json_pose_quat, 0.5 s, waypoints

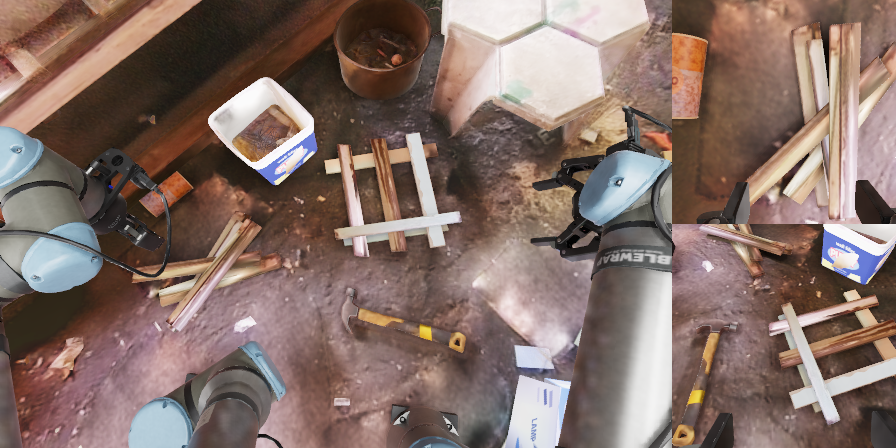R 420 -332 317, 2 64 -77, 100 -4 0, 88. L 338 345 235, -1 -2 -100, -48 -88 3, 70. Camera 204 -85 914, 27 10 -96, 13 -99 -7
{"right": {"position": [0.420, -0.332, 0.317], "rotation": [0.237, -0.677, -0.652, -0.246], "gripper": 0.088}, "left": {"position": [0.338, 0.345, 0.235], "rotation": [0.013, 0.969, -0.246, -0.003], "gripper": 0.070}}

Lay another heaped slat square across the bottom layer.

{"right": {"position": [0.420, -0.332, 0.318]}, "left": {"position": [0.299, 0.273, 0.081], "rotation": [0.003, 0.969, -0.246, -0.002], "gripper": 0.066}}
